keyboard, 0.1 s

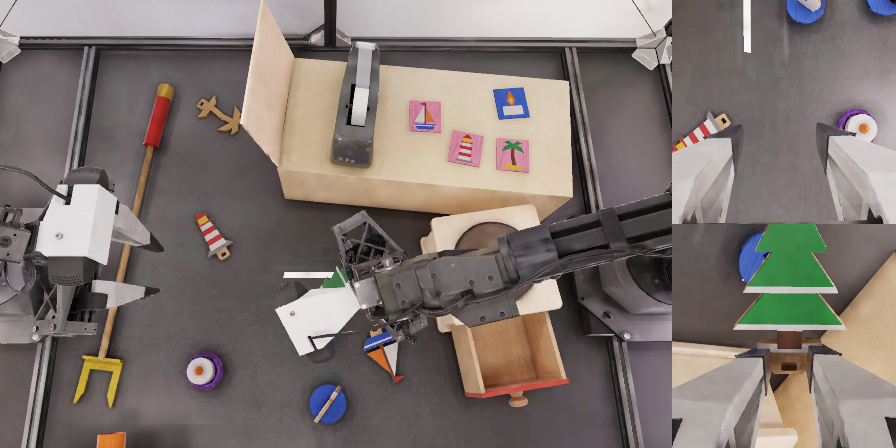R 57 656 151, -3 95 31, -49 -28 82, 17. L -193 544 120, 56 83 1, 0 1 -100, 40. Camera 795, 1 95 30, 100 -1 0

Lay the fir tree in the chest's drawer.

R> d9 r6 s7 i2 q6 l2 x17
